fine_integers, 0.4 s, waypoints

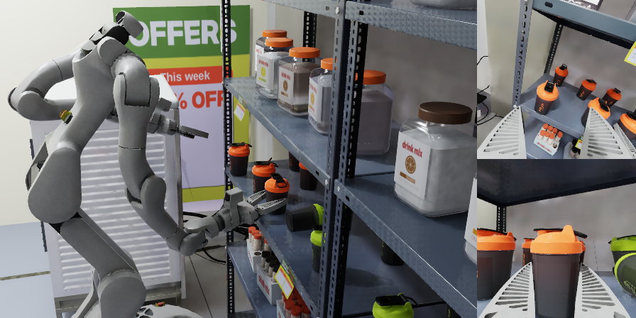R 507 -77 60, 97 19 16, 19 -98 -2, 83. L 329 264 207, 92 1 -40, 13 -95 29, 118. Camera -292 -1707 862, 35 87 -34, 93 -37 0
50691,-7711,5988,-19329,-1685,-22619,8305,32850,26441,20692,24619,4071,16162,11847

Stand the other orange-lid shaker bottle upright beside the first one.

50807,-7881,5831,-19465,-1620,-22578,11514,32850,26441,20692,24619,4071,16162,11846
